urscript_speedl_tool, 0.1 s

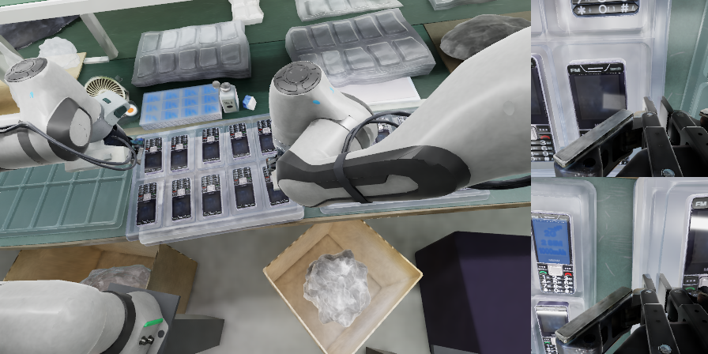R 19 611 337, -1 100 9, -99 0 -15, 10. L -425 609 396, -1 100 9, -99 0 -13, 10. Camera 705, -8 88 47, 100 9 0

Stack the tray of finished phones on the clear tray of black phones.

speedl(in_tool([-0.002, 0.002, 0.004, 0.00, 0.00, 0.00]), a=5) # right
rq_move(254) # right
speedl(in_tool([0.000, 0.000, 0.000, 0.00, 0.00, 0.00]), a=5) # left
rq_move(255) # left
